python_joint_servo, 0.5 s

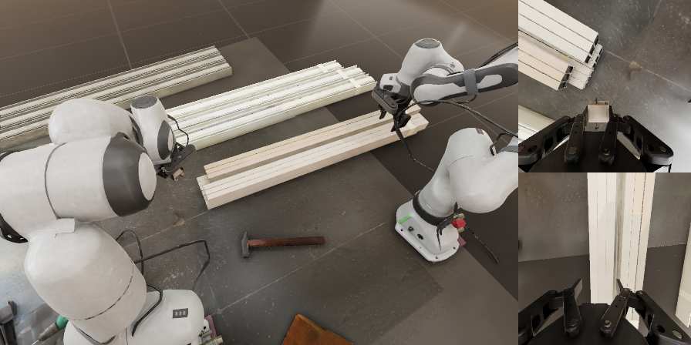R joints 50 -36 -71 -155 -48 130 -70, 363 -555 136, -1 -1 -100, 100 -4 -1, 73. L joints -16 11 -1 -133 0 144 136, 504 296 110, 0 0 -100, -45 90 0, 41. Camera -158 260 979, 51 -23 -83, -42 -91 0
right.servo_j([0.873, -0.624, -1.241, -2.712, -0.841, 2.273, -1.214])
right.gripper.move(0.073)
left.servo_j([-0.283, 0.197, -0.011, -2.314, 0.004, 2.520, 2.367])
left.gripper.move(0.041)

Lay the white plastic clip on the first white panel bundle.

left.servo_j([-0.387, 0.195, -0.028, -2.263, 0.008, 2.458, 1.818])
left.gripper.move(0.001)
